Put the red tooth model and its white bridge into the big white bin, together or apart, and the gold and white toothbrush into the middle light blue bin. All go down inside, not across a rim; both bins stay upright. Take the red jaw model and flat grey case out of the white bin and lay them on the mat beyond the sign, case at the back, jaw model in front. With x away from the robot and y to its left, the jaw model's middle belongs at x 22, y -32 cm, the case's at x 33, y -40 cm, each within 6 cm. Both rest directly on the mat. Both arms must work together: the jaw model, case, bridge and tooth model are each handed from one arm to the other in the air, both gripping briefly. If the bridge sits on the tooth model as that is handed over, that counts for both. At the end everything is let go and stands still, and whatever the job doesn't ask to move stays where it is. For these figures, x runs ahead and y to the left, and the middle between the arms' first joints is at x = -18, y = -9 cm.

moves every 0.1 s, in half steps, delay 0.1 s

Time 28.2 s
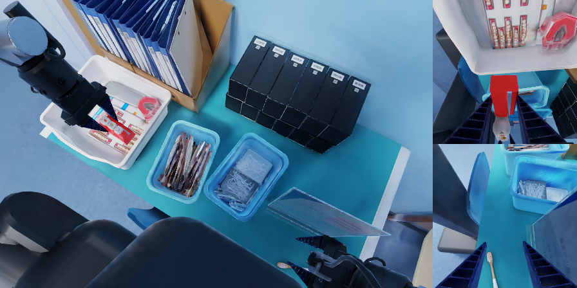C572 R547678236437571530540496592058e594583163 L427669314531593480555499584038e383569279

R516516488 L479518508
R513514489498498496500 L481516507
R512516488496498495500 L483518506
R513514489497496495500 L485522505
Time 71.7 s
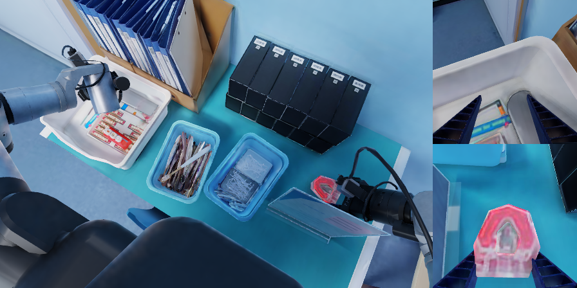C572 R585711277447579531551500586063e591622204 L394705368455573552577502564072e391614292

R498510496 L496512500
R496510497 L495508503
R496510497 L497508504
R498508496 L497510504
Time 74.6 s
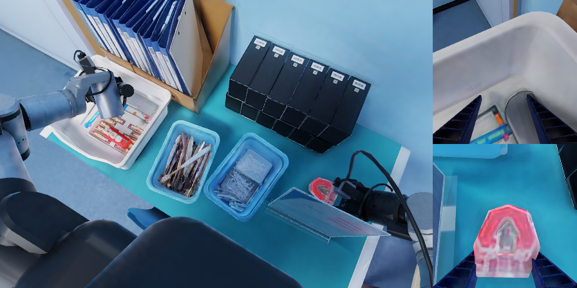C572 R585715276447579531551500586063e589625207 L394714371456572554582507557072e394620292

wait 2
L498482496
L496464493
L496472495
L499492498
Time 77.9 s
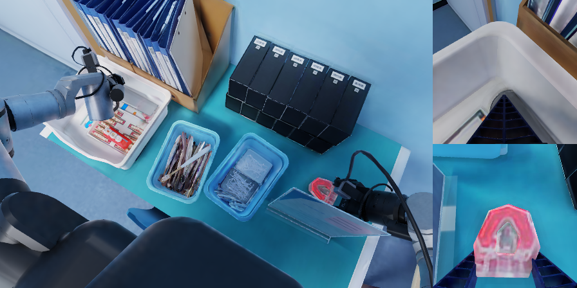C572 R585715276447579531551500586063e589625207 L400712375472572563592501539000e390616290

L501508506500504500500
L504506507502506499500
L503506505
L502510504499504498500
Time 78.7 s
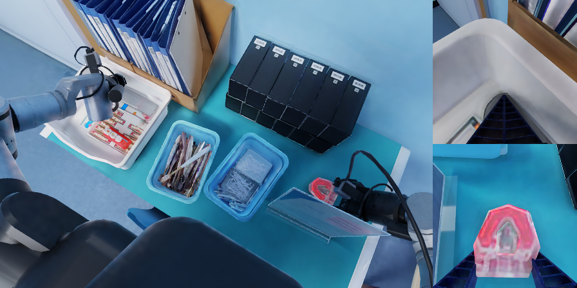C572 R585715276447579531551500586063e589625207 L401714377477572565594500534000e391618290

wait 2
L498504501
L500506500
L500506500
L500508500
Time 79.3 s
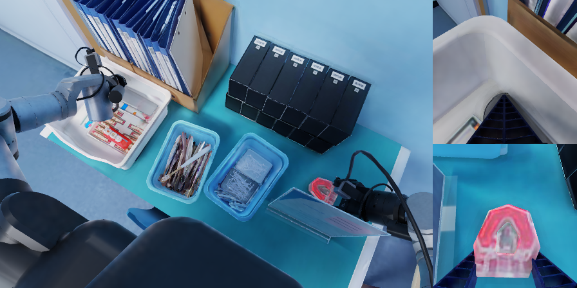C572 R585715276447579531551500586063e589625207 L401715377477572565594500534000e391619290

L498508501
L500506500
L500506500
L501506502
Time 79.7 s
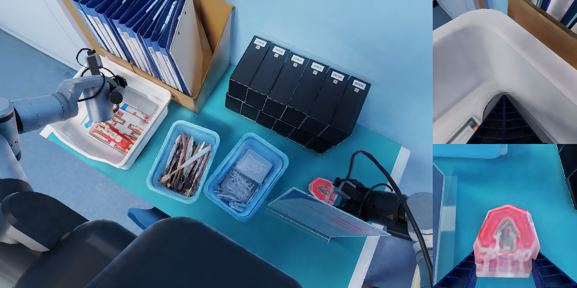C572 R585715276447579531551500586063e589625207 L401716377477572565594500534000e392620290

L501506502
L500500500
L500500500
L499500498
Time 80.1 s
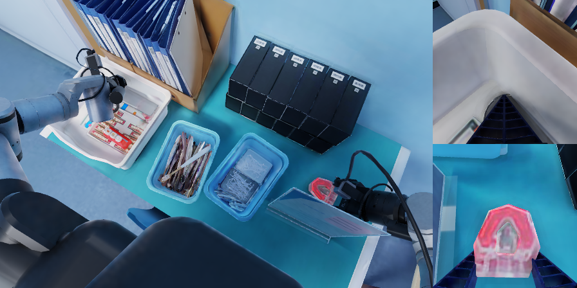C572 R585715276447579531551500586063e589625207 L401716377476572565594500534000e392620290

L499498498
hold
hold
L502498495
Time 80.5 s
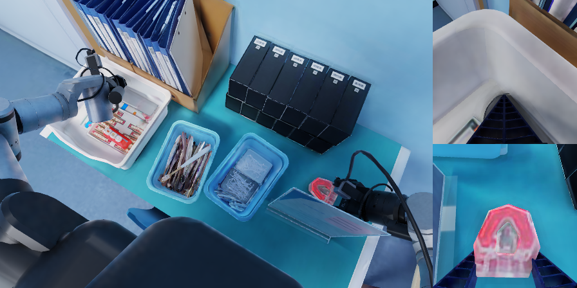C572 R585715276447579531551500586063e589625207 L401716377477572565594500534000e392620290

L505498488501498502500
L506500486
L508504480
L506504477
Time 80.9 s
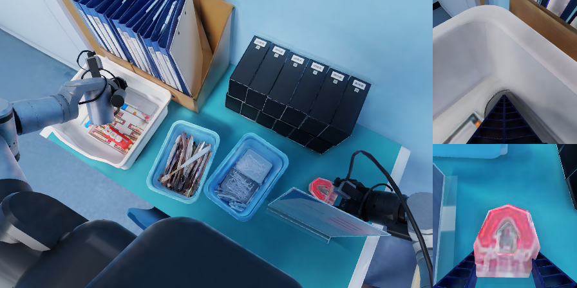C572 R585715276447579531551500586063e589625207 L402716375476571566594501534000e391619290

L506500477
L504488489
L501476502
L484466486
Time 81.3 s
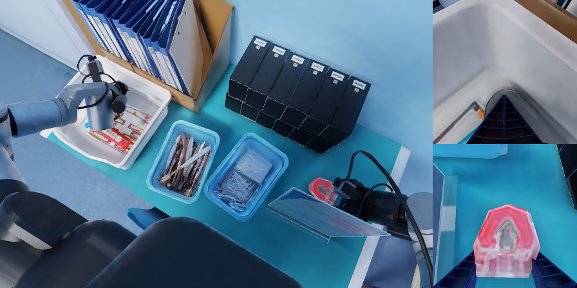C572 R585715276447579531551500586063e589625207 L402715371476572565594500534000e389618288

L475464463
L482482471
L498496492
hold
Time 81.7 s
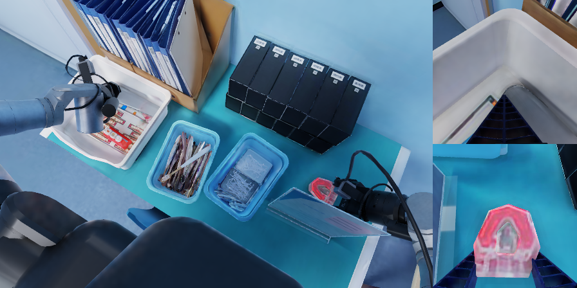C572 R585715276447579531551500586063e589625207 L399710367475572565594501535000e385612287

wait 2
L502500499497494499540
L502500499494486501540
L505500502492478502540
L505500502490472503540
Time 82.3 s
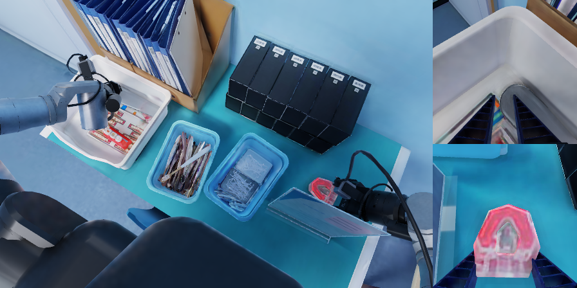C572 R585715276447579531551500586063e589625207 L399710366471574561591502541036e386613288

L504502505494480501529
L504504507497490499515
L497508504496492502500
L500508504498492501500
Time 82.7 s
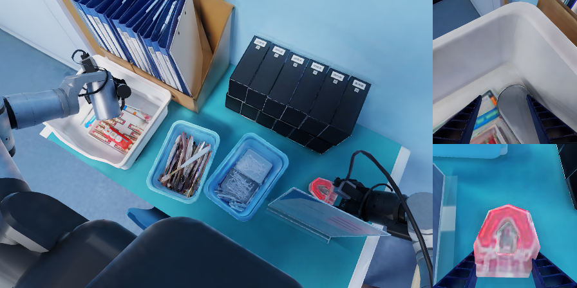C572 R585715276447579531551500586063e589625207 L400711367463576553585505552072e391616291

L502508504498492501500
L500510500496492500500
L501508502497494499500
L497504504
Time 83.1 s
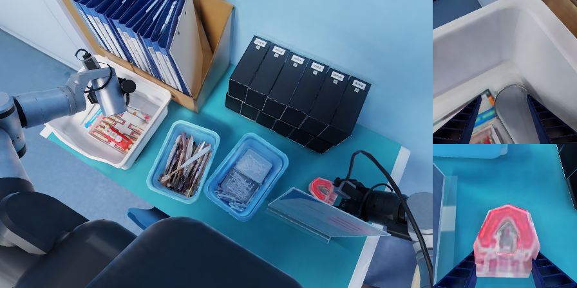C572 R585715276447579531551500586063e589625207 L400713367460577550583506556072e394618292

hold
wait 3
L500502500
L500506500
L502508499
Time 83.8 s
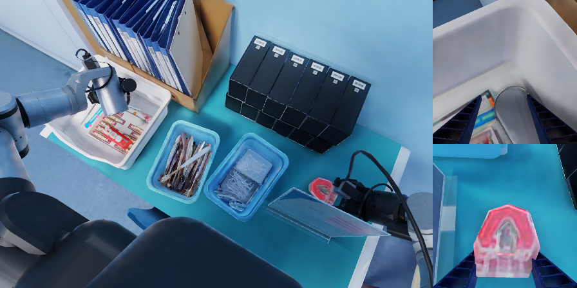C572 R585715276447579531551500586063e589625207 L400714367460577549582506557072e394619293

L500500500
L500500500
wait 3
L496500500504500503500
L491498500506500504500
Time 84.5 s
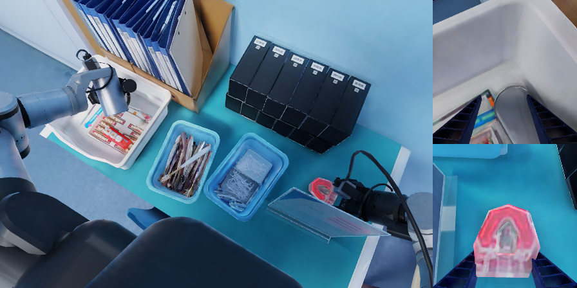C572 R585715276447579531551500586063e589625207 L399714368460577550582506557072e394619292

L492500497506502504500
L489500496505502506500
L489498496505500506500
L494500496
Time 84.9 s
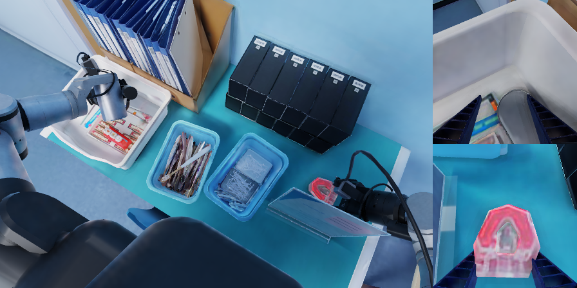C572 R585715276447579531551500586063e589625207 L398713368458573554582506557072e394620292

L499504494
L500502496
hold
hold
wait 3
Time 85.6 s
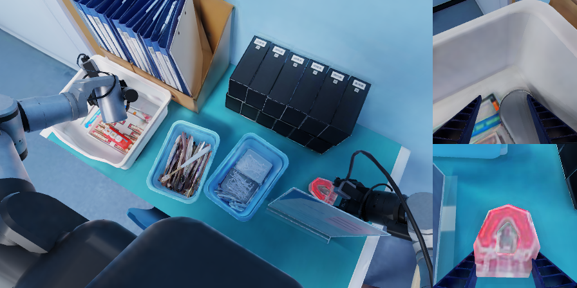C572 R585715276447579531551500586063e589625207 L397713367457572554582506557072e394620291

L500504500
L500506500
L498506501
L499506503
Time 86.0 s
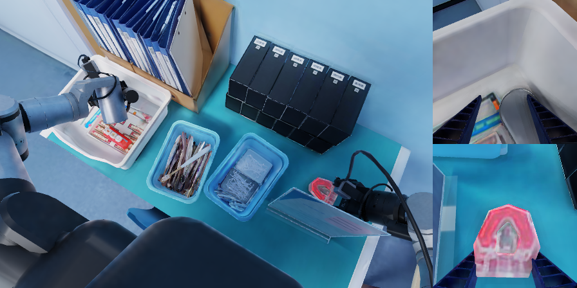C572 R585715276447579531551500586063e589625207 L397714367457572554582506557072e394621291

L499508503
L501506502
L501504502
L501506502
